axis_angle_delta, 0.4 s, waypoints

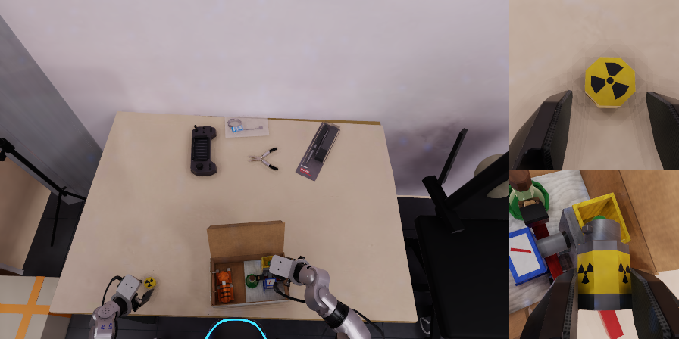R 283 -110 103, 32 48 -82, 94 -23 23, 30. L 211 316 30, 61 -33 -72, -48 -88 0, 48. Camera 67 -23 1098, 48 1 -87, 5 -100 2

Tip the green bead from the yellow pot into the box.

right position: 0.4 -0.1 0.3; rotation: -0.96 0.22 -0.15 6.1; gripper: 1.5
left position: -0.9 0.6 1.7; rotation: -0.73 -0.68 -0.05 0.8; gripper: 5.0
